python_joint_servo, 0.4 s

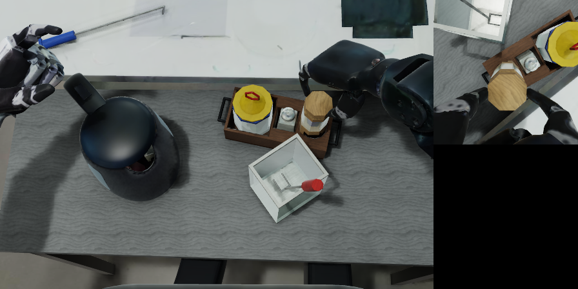R joints -49 -32 36 0 -27 5 51, 474 -87 69, -13 11 -98, 68 73 -1, 41, tips -1 95 169, -4 156 182, -10 98 117, -31 99 119, -48 100 120. L joints -23 44 -5 4 -63 4 -30, 429 257 291, -21 -89 40, 96 -11 25, 61, tips -8 102 160, -6 183 166, 8 110 110, 33 113 109, 41 115 111. Camera 148 -3 849, 31 9 -95, 5 -100 -8
right.servo_j([-0.849, -0.567, 0.634, -0.004, -0.474, 0.085, 0.897])
right.gripper.move(0.041)
right.move_thumb(-0.001, 0.095, 0.169)
right.move_index(-0.004, 0.156, 0.182)
right.move_middle(-0.010, 0.098, 0.117)
right.move_ring(-0.031, 0.099, 0.119)
right.move_little(-0.048, 0.100, 0.120)
left.servo_j([-0.404, 0.766, -0.083, 0.062, -1.108, 0.062, -0.528])
left.gripper.move(0.061)
left.move_thumb(-0.008, 0.102, 0.160)
left.move_index(-0.006, 0.183, 0.166)
left.move_middle(0.008, 0.110, 0.110)
left.move_ring(0.033, 0.113, 0.109)
left.move_little(0.041, 0.115, 0.111)

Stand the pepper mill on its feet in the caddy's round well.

right.servo_j([-0.856, -0.566, 0.647, -0.001, -0.493, 0.087, 0.899])
right.gripper.move(0.000)
left.gripper.move(0.066)
left.move_thumb(-0.008, 0.103, 0.160)
left.move_index(-0.006, 0.182, 0.166)
